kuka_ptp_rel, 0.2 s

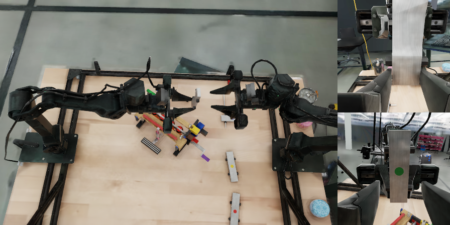R joints -23 57 40 19 -26 -5, 74 -112 356, -5 100 3, 99 5 10, 42. L joints 12 92 58 31 8 7, 75 -42 314, 5 -100 -4, -99 -5 -10, 28. Camera -305 29 1070, 42 0 -91, 3 -100 2

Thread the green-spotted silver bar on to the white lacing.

R: PTP_REL {A1 1.87, A2 5.37, A3 2.25, A4 3.79, A5 1.08, A6 0.07}
R: GRIP(41.9)
L: GRIP(0.0)
